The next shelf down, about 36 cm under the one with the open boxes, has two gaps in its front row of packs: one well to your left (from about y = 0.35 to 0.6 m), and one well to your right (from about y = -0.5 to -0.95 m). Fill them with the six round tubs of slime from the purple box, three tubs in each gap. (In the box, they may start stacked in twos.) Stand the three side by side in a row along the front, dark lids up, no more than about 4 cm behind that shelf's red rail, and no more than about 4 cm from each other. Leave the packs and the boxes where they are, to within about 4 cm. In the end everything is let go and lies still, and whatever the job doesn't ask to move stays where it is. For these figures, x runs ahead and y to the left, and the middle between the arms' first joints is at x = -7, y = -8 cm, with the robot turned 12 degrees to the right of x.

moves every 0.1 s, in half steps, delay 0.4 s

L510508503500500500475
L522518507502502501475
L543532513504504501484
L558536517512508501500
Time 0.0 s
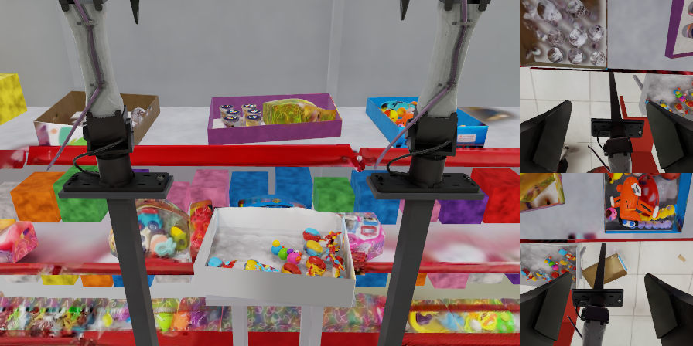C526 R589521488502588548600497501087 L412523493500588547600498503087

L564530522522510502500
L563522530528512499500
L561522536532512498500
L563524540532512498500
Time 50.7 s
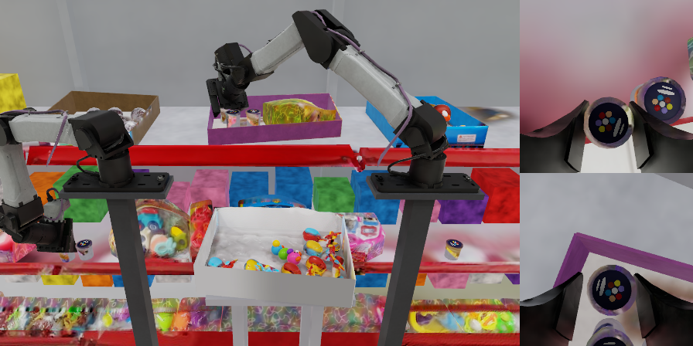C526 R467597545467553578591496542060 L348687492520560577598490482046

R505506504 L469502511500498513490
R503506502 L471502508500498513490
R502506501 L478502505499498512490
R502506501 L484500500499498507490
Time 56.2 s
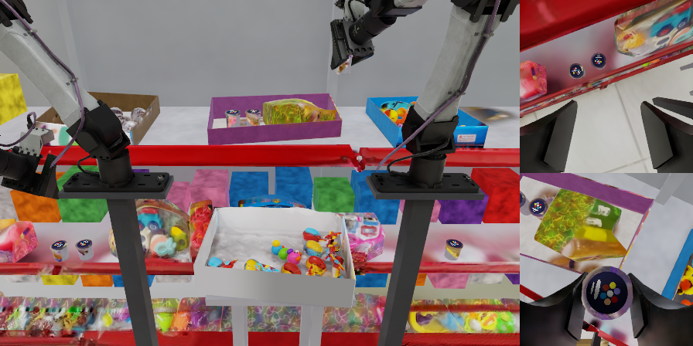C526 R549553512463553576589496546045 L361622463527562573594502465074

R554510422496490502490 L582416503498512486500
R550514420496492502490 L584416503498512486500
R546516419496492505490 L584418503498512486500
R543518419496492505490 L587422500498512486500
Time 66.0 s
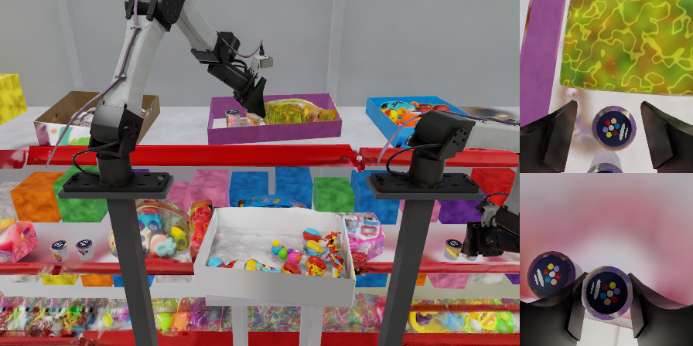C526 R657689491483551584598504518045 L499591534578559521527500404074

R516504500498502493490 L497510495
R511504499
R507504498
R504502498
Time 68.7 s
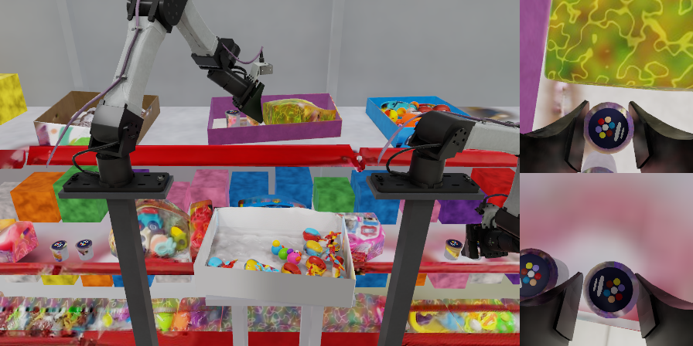C526 R661692491488555583599498516060 L498596532577561519527497404045

R508488468 L500418500
R508486455 L502392504
R505484448505496504500 L506368512507500495490
R504478437503496502500 L507356513509500495490
R507472427 L505360509507502495490
R511464415 L487376494505500497490
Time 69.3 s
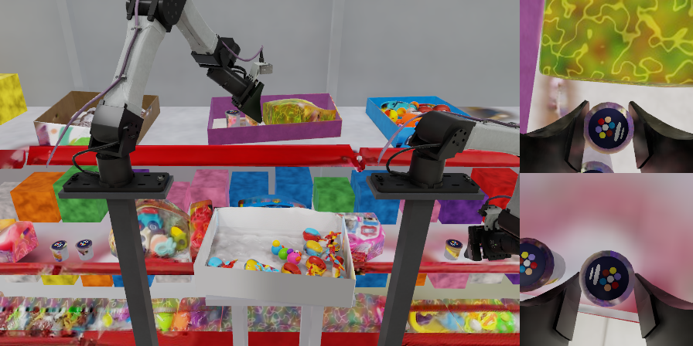C526 R663692488489555583599496516060 L497594531575563517527494404045

R510458406493500502500 L471392482502498497490
R498442422493498502500 L450410466502496497490
R494414449497494500500 L437422460502494497490
R494394472500492497515 L424440458502492497490
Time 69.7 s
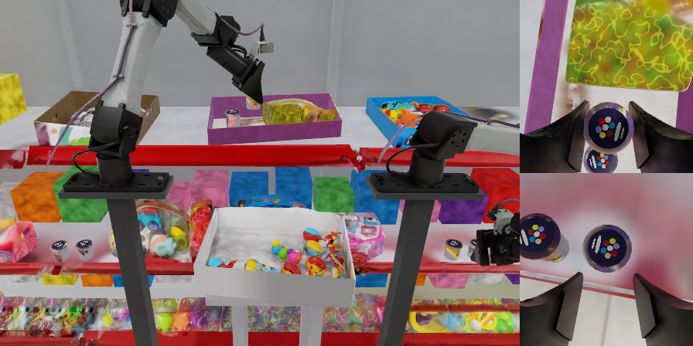C526 R664689480488550586599496517060 L498579533576562519527496404045

R497388485499490494515 L421450458502492497490
R490392487499492494509 L427454457502494497490
R482396484 L431454455504496495490
R476400481 L432454454504496495490
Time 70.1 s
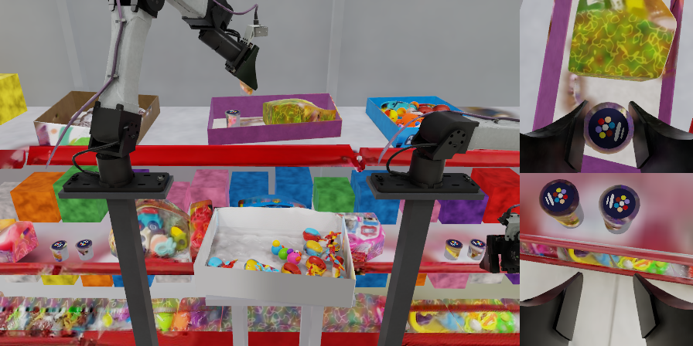C526 R662683467488553584599499515063 L492569528575562521530496405045

R476400481 L433456450505496494490
R477400484498496499500 L434458448505496494490
R477398487 L437460448503496492490
R476398489 L437462448503496492490
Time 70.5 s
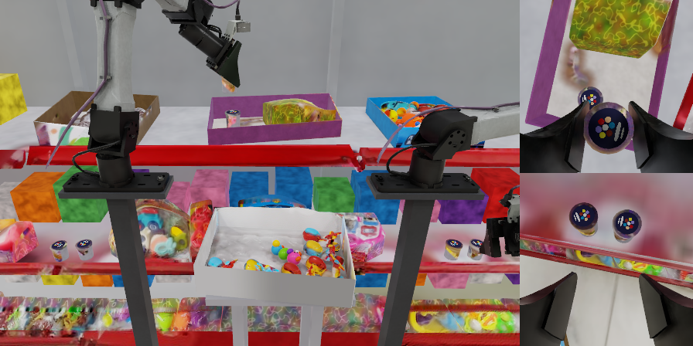C526 R658668466486553584598498518074 L479566522573563525536496407045

R469400488 L438464446502496494490
R466402488 L439468442502496494490
R463404489 L440468440502494494490
R462404490 L441472439502494494490
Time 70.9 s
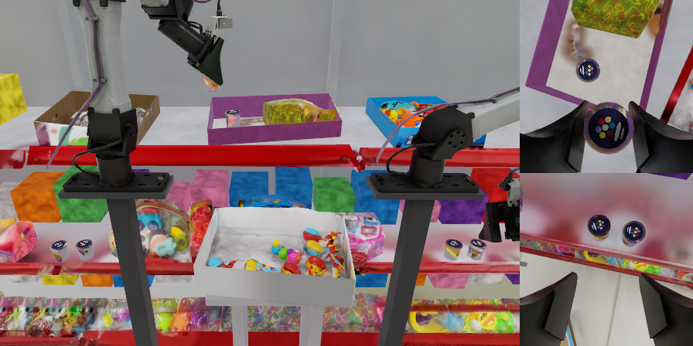C526 R654656464485554583598497520074 L469563516572563529540497408045

R461404492 L441474439501494493490
R458404492 L444476438501494493490
R454406494 L444480435501494493490
R452406496 L446482432501494493490
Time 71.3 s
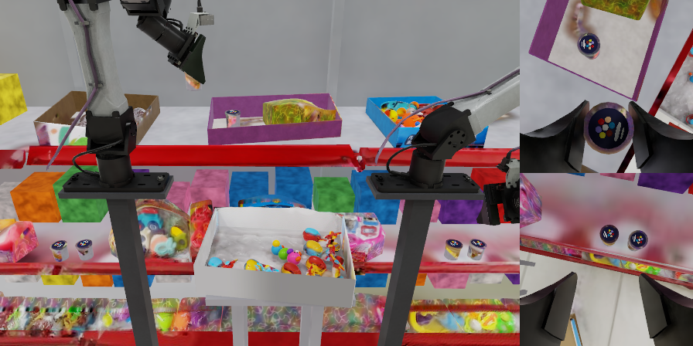C526 R648641463485554583598496520074 L456560508569563535547498412045

R448408498 L449484432501494493490
R444410499498500506500 L451488433501494493490
R442412500498500509500 L452490432501494493490
R436412503497500510500 L452494432499492492490
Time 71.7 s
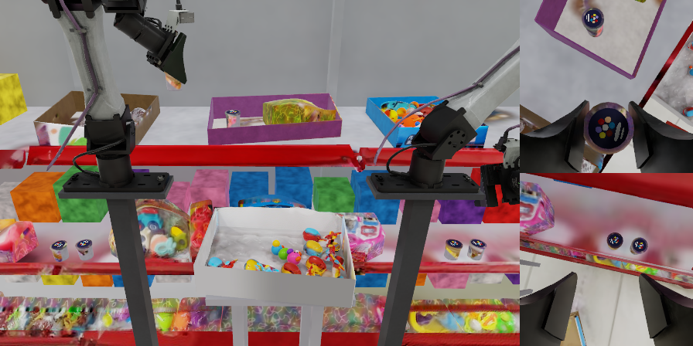C526 R643627462486554583598494520074 L445558500566563541554498416045

R434414506497498513500 L454496433499492492490
R428416507497498513500 L455498434500492490490
R427420506496500515500 L457502435502494491490
R421422506496500515500 L458506437502494491490
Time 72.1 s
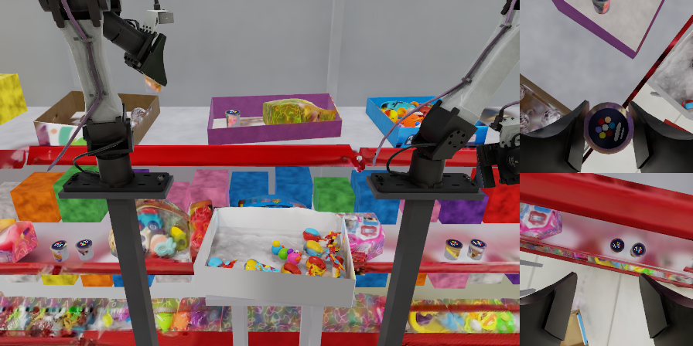C526 R638616462488554583598491520074 L435558493562563546560499420045

R421424506496500515500 L461508439503494490490
R420426508496498515500 L463510443503492490490
R417430508495498516500 L464514449504492488490
R414432509495496516500 L465522454503492487490
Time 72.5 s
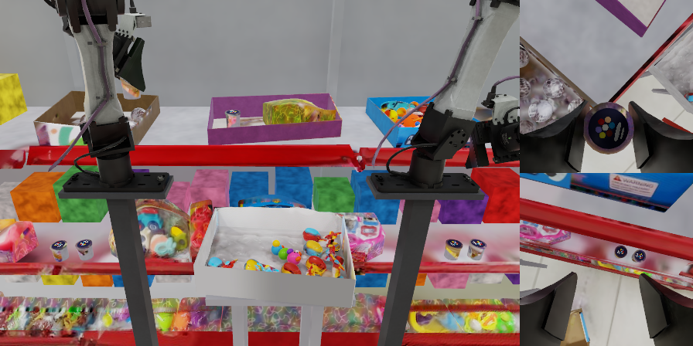C526 R631601463487554583597490522074 L421560484556564553569500427045

R413436510494496518500 L464528459501492486490
R410440511494496518500 L464532464503490487490
R408444514494496518500 L465534470506490487490
R410446513494496518500 L465534473506490487490
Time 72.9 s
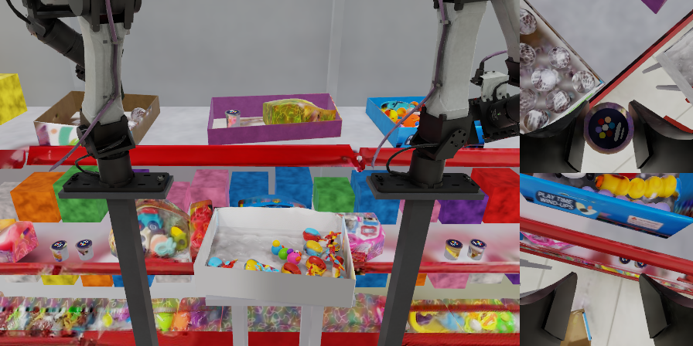C526 R623588466486554583596488524074 L410563476549565558575502434045

R412452515492496517500 L462536477506488489490
R414456516492496517500 L460540483507488491490
R418456520493496512500 L457542487508488493490
R421458522493496509500 L452546490507486495490
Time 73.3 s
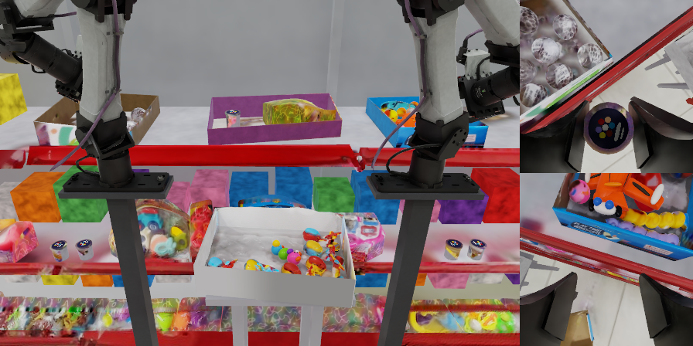C526 R614579470482554582595489529074 L401569471546565561580500440045

R426460526494498508500 L449548490507486495490
R431460530495498506500 L449550490505486497490
R439458539499500502500 L449554490505486497490
R443456547501502498500 L449554490507486498490
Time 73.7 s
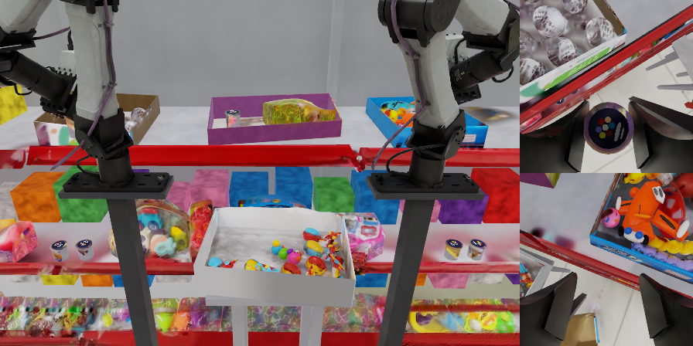C526 R598570474472554579593493537074 L392578467542564564585497447045

R448452553507504495500 L452556490505486497490
R451450558509506495500 L453558488505488497490
R452450564513508493500 L453560488505488497490
R450450567515508494500 L450558489507488498490
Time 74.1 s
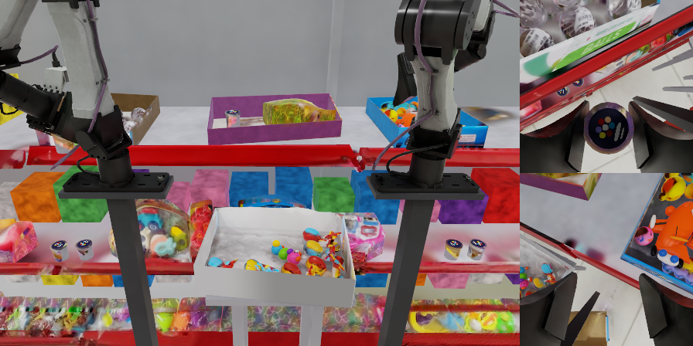C526 R583568477462558573589501546074 L383587465538563568588498453045

R449454572517510495500 L445556489506488499490
R448456576517510498500 L441554491506488502490
R446456578517512498500 L438554492506490502490
R442454579518512499500 L441556491506490502490
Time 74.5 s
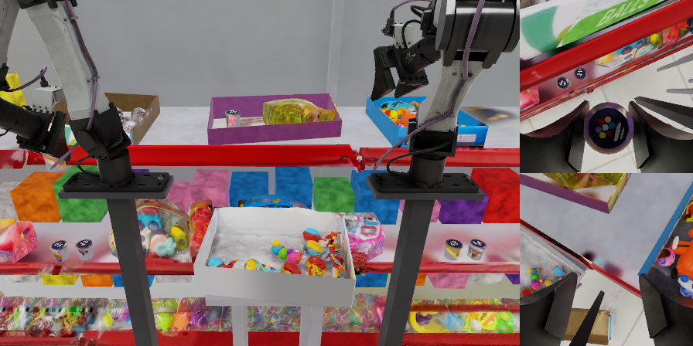C526 R571566482458560568586501552074 L376598463534563570591496459045

R438452581523510500500 L441558491504490501490
R437452580524510501500 L445558492506490499490
R434454580523510503500 L445560492506490499490
R430454580523510503500 L446562491504490498490
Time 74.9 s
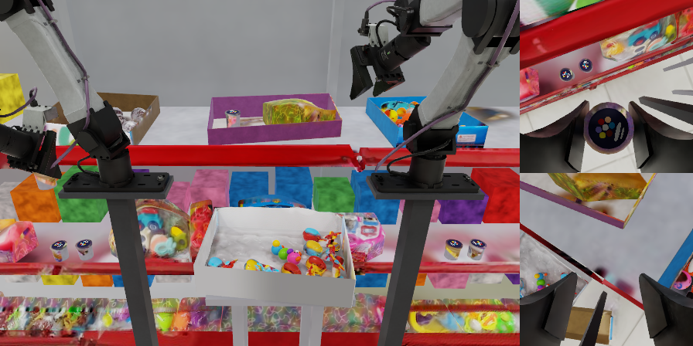C526 R561567487457563565584502554074 L369607461531563572593496463045

R427454580525510504500 L449562493505490497490
R426456577523510506500 L450562496505490497490
R422456576522512507500 L451564497505488497490
R422456576522512507500 L454564497505488494490
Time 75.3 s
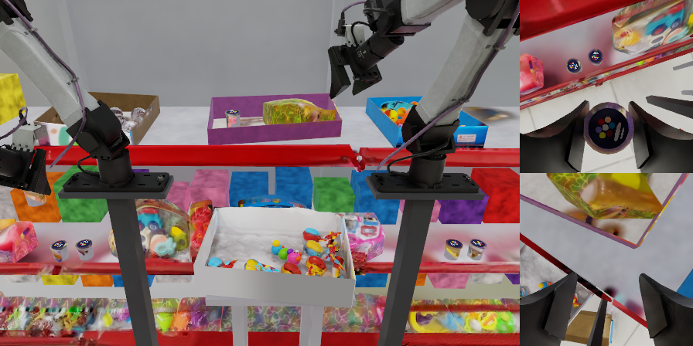C526 R548568495456564563582501557074 L360619459527563573595498468045

R417458572522510507500 L454564500505486494490
R417460570521510509500 L452564503505486491490
R416462568521510509500 L455562505505486491490
R412462566521512509500 L453562511506486489490
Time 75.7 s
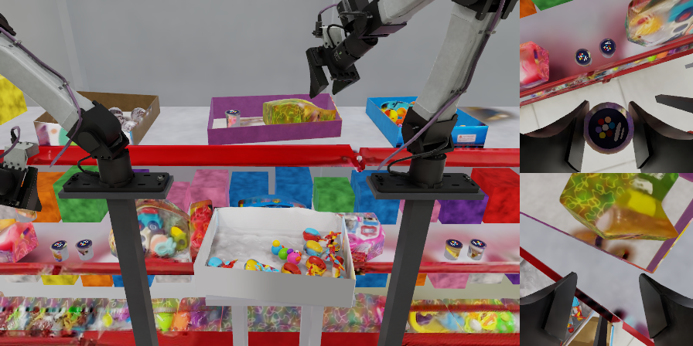C526 R535569501457565563582499557074 L352631458523563574595500470045

R411464565520512510500 L458560515506486489490
R412464560520512510500 L460560519506486489490
R412466560520512510500 L462558526507486488490
R410468559518512509500 L462560531507486488490
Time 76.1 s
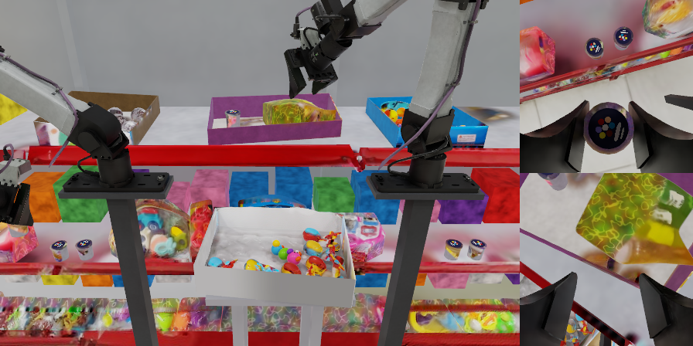C526 R523571507457565563582498558074 L343642459520564574596501473045

R410470556517510511500 L463558537509488489490
R408474552517510511500 L468558544510488487490
R409476551515512510500 L470558545510488487490
R412476547515512510500 L474554543510490487490
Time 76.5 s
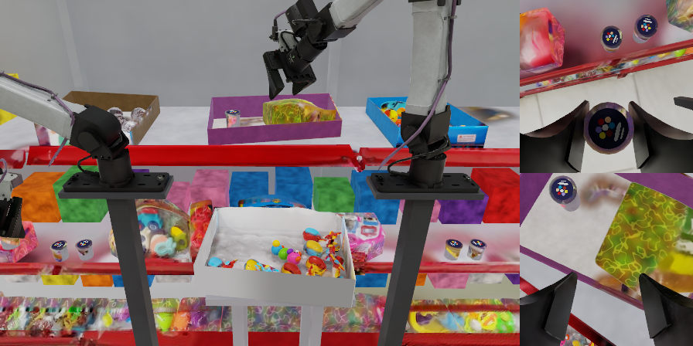C526 R509573512458564564582496557074 L334652460515565575598502479045

R435472540514512511500 L486538534510492487490
R451476533513512510500 L495532532510492487490
R457478532511512509500 L501528528510492487490
R454480532511510509500 L501530528510494487490
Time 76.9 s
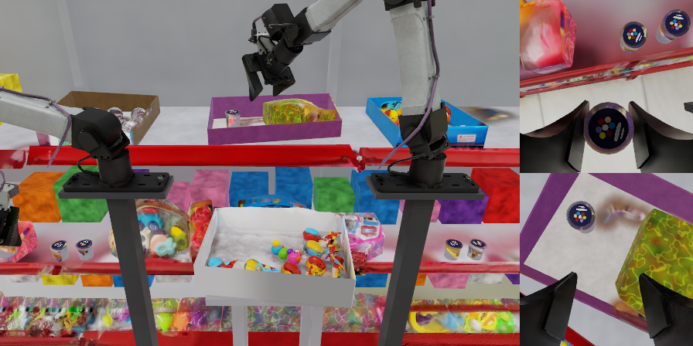C526 R495575517458563565582496557074 L327662465512565575598502482045

R456482527511508506500 L503528528509496489490
R464484523511508506500 L506524525509496489490
R470482522511508506500 L508518522509496489490
R474480520508508506500 L507518521510496490490
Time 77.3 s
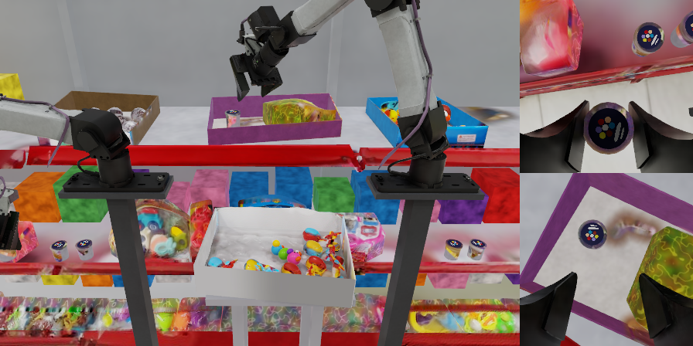C526 R488576520458562566583496556074 L323667468511565575599502485045

R473480522508508506500 L508518519510496490490
R471478521508508506500 L508518519510496490490
R474482517509508505500 L510516520509498489490
R482484514508506503500 L509512517510498490490
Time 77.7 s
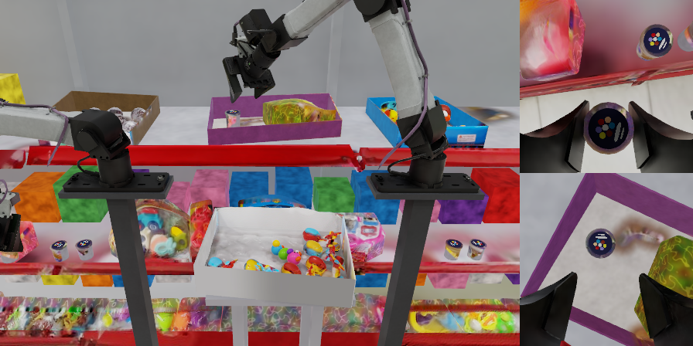C526 R484578521458562567583496555074 L322671470511565576599501485045

R487484513508506503500 L512506514510498490490
R492480514508506503500 L517504511509498489490
R490478515509506505500 L517504511509498489490
R490478515509506505500 L517504511509498489490
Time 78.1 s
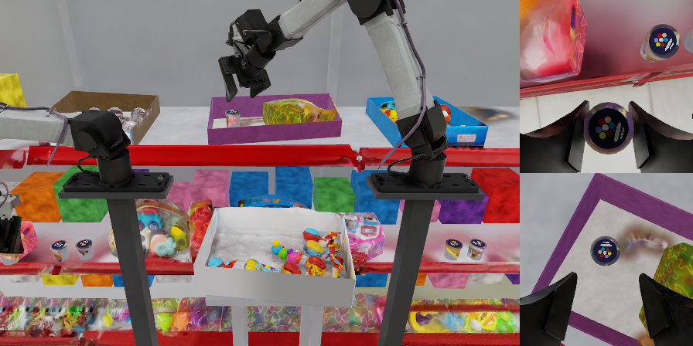C526 R481578522458561567583496555074 L321673472510565576599501486045

R490478515509506505500 L515504510509498489490
R492480514506506505500 L514504508507500491490
R493484509506504505500 L511502506505500494490
R495490506505504504500 L509498505502500494490
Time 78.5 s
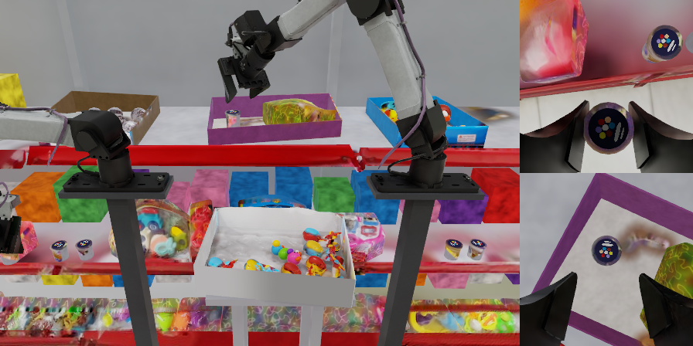C526 R480578522458561567583496555074 L321673472510564576599501487045

R495494503 L509498502
R495496503 L508498499
R496498502 L506500499
hold
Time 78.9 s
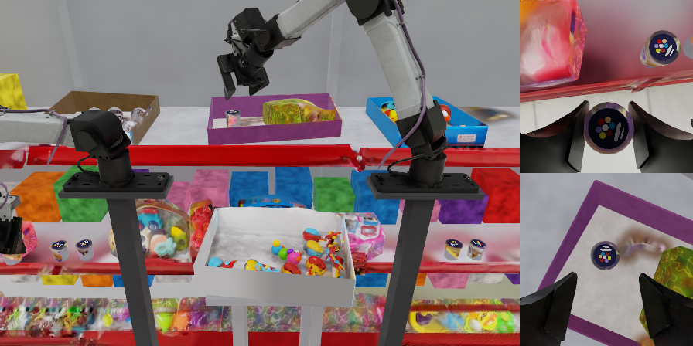C526 R480576523460559570585495553074 L322674473511561578599499487045

hold
hold
hold
hold
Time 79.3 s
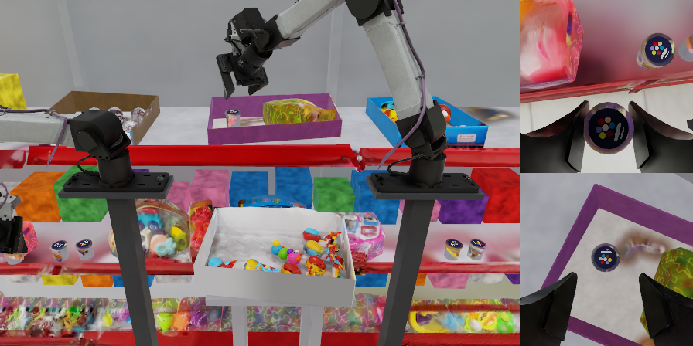C526 R479576523460558571585495552074 L323674473512561578599497487045

R494518508 L501508528
R489534517 L504516557
R485544522 L502522578
R485552526 L500534584
R484546530 L492540575499496507490
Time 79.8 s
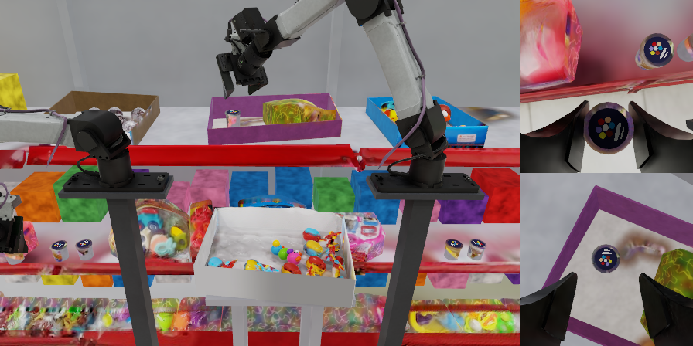C526 R479576524460557571585496552074 L323674474512561578599496487045

R485534529 L482536552501494508490
R486530527 L477534533500492510490
R487526526 L474530520500492510490
R487524526 L472528516499494512490
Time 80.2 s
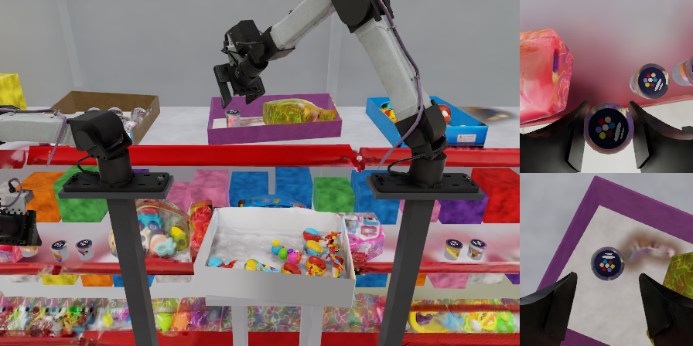C526 R477584526460559570585495552074 L327677486517560578598493484045

R491522524 L475526516499494512490
R498516519 L477520513499496512490
R499512517 L479518507499496512490
R501508518 L478518503497496513490
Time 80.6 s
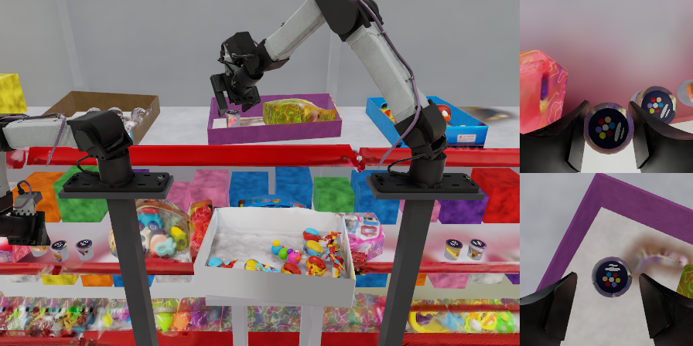C526 R474591529460558571585495552074 L328682492517560579599492485045

R500510520 L476518501497496513490
R501514518 L476520501497498513490
R502516517 L478520503497498513490
R503514515 L479516501499498512490
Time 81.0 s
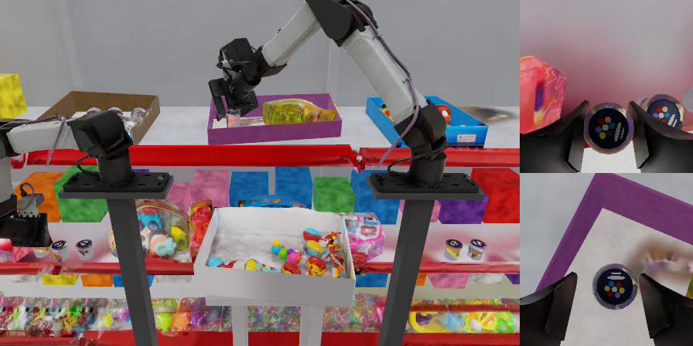C526 R472594530460558571585495552074 L329685494516559579599491486045

R504508514 L483512499497498510490
R506502512 L483510499497498510490
R507498511 L483506499497498510490
R505498509 L480506500499498512490
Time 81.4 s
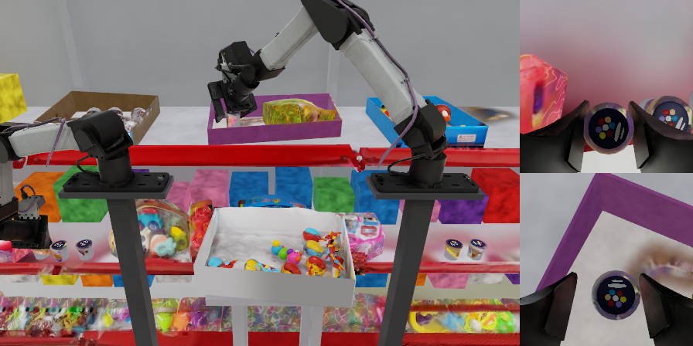C526 R471597531460558571585496552074 L328687495516560579599492486045

R505500509 L481506498499498512490
R505500509 L483506499500498510490
R504500508 L486504499499498507490
R502500504 L490502500
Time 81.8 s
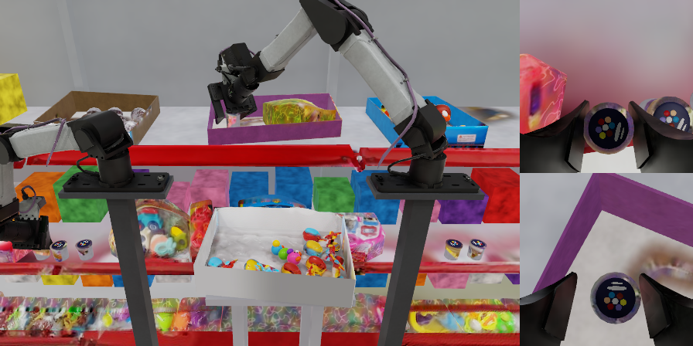C526 R471597532460558571586496552074 L328687495515560579599493486045

L493502499
R495502496
R497502495
R498502496
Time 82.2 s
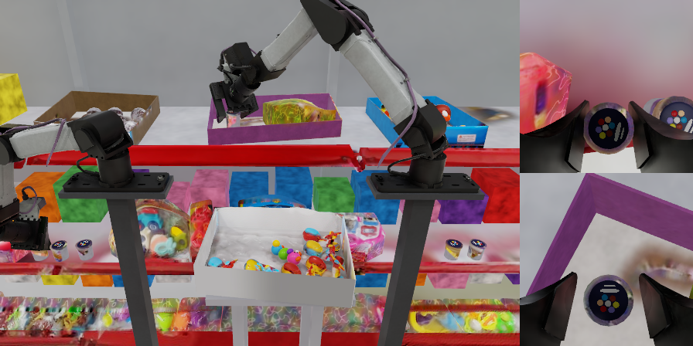C526 R472597533461557572586496551074 L327688495513561578599495487045

hold
hold
R500502497498498499460 L501500498500500500516
R500502497498498499460 L501500498500500500516
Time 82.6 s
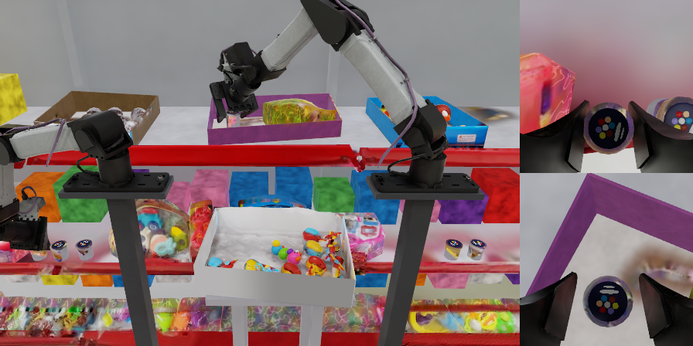C526 R472597533460557571585496552074 L326688495512561578599497487045

R501502498498500499475 L502502497500500500513
R501502498498500499490 L502502497
R501502498500500500490 L504502498
R501502498500500500490 L504502498
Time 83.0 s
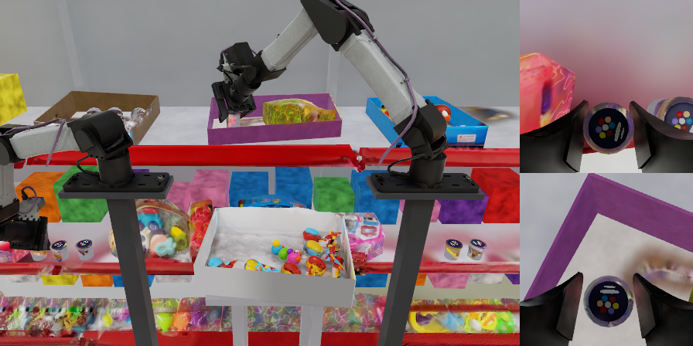C526 R472597533459558571585496552053 L325688495512561578599497487054

R501484498 L503502490
R501468498 L501502483
R501440498 L502502471
R501412498 L502502458
R500384500 L501500444
R499356502 L501498437
R502336501505500507490 L505488432499504494500
R503358502507500508490 L512484453501506493500
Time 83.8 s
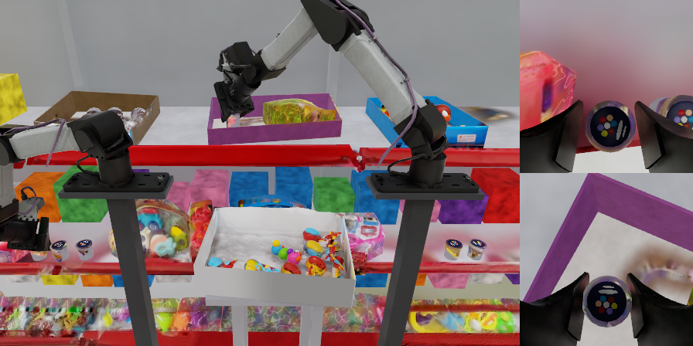C526 R472597533460559570585495553045 L325688494511561579599498487060

R510364497505500507490 L514476450501506493500
R538388487 L508458445502506494500
R565396480 L501442427499504494500
R585400476505500504490 L488412434
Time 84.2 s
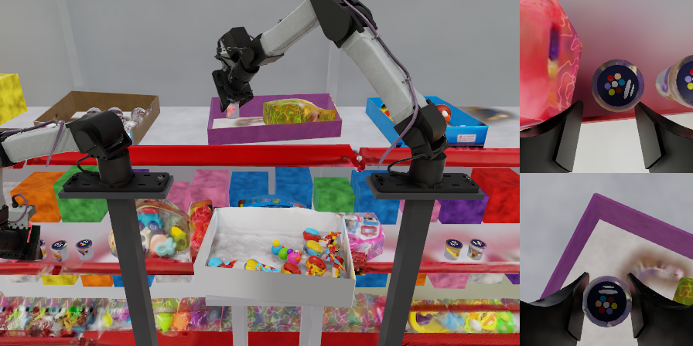C526 R472586533461561569585495553045 L322689484508562578599500489060

R597410474506500505490 L472384452
R594424472506498505490 L465394483503508505500
R588432470508496506490 L468420498505508507500
R581432472509496507490 L486450504503506502500
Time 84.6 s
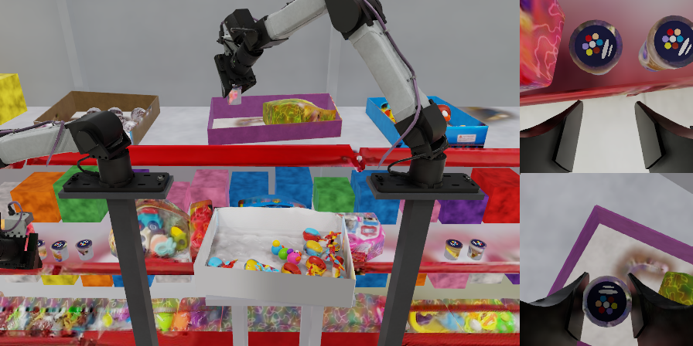C526 R476576532460561568584496553045 L327689474512562578599495489060

R579428474510496510490 L502466504502504497500
R578426475511496511490 L502466504502504497500
R579428474513496510490 L498464503
R580434469513496510490 L493464505
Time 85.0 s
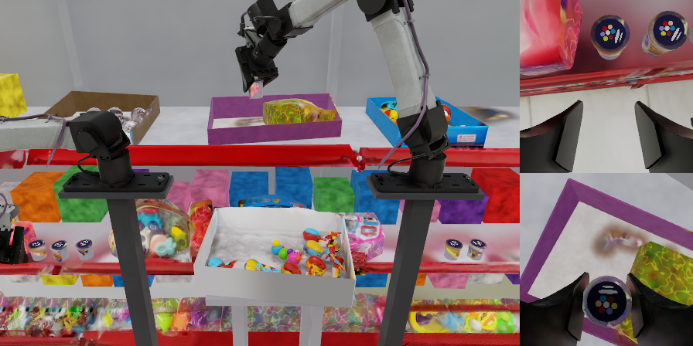C526 R491572526461564567584495553045 L322680469510562578599499489060

R579438468513496510490 L488468506
R578442465513496510490 L491478505
R578444465511496509490 L500492503
R577446464512496507490 L509504502
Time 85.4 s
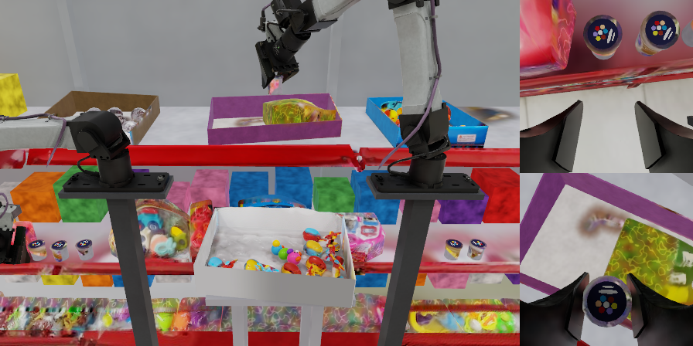C526 R505568522461563566584496554045 L324679469512562577599497487060

R577450461511496506490 L510506500
R579458455509496505490 L506506499
R581466449506496505490 L506506499
R582472445503496502490 L503506500
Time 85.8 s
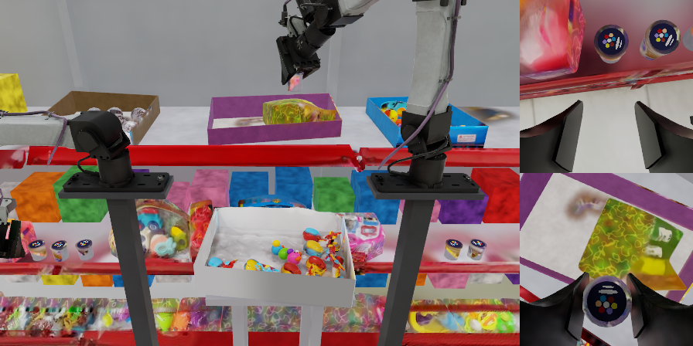C526 R518564517460562567584497554045 L321675470512561578599498487060

R581476442 L503506500
R578480439 L503506500
R579486435 L503506500
R577490431 L503506500
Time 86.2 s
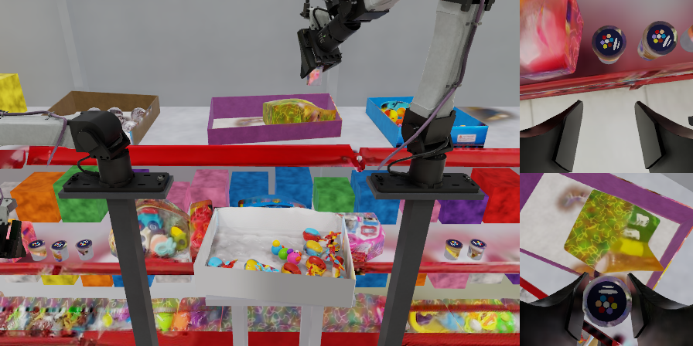C526 R531559513459559570585496553045 L322675470512561578599498487060

R574492431499496502490 L501506498
R573496430 L503506500
R570500430 L503504500
R569504429497496500490 L503504500
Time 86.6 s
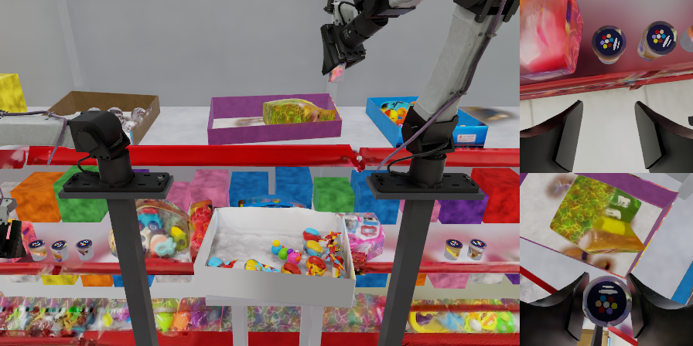C526 R545555507459558571585496552045 L322675470512561578599498487060

R565506427 L501504498
R562510424497494500490 L501504498
R562514424496494502490 L503504500
R557516425496494502490 L503504500
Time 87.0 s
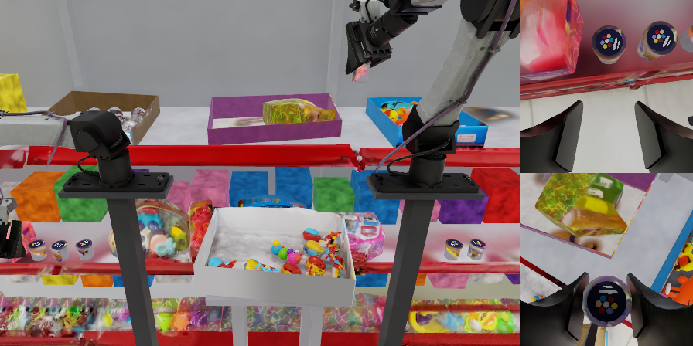C526 R559554500461557573587496549045 L322675470512561578599498487060

R553520427498494503490 L503504500
R548524426498494503490 L503504500
R545526426499494504490 L503504500
R543530429499494504490 L501504498
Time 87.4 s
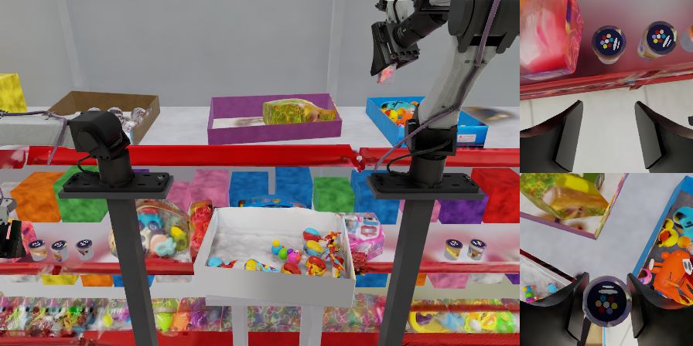C526 R573553492466557574589495545045 L322675470512561578599498487060

R538534433499494504490 L501504498
R535536436499494507490 L501504498
R531544441498494509490 L503504500
R532548444500494510490 L503504500
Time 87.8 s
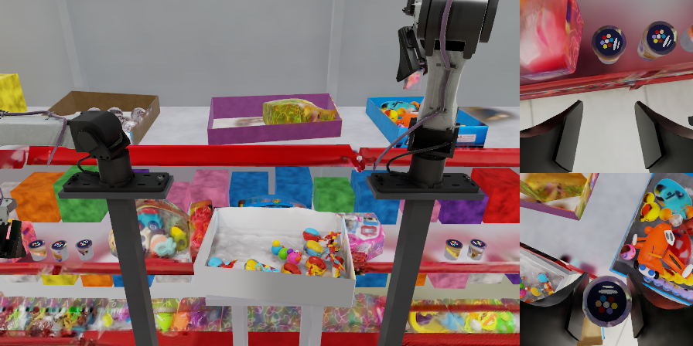C526 R585555485470558576591495540045 L322675470512561578599498487060

R527546447503494510490 L503504500
R524546450504496508490 L503504500
R520548455505498509490
R519550459505498509490
